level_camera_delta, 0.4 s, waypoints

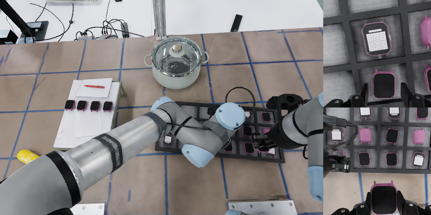R 296 581 122, 0 100 0, 100 0 -6, 38. L 162 760 174, 0 100 0, 97 0 -24, 50. Camera 813, -5 91 41, 100 5 0

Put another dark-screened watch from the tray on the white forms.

R500500500500500500481 L499523497500500500499
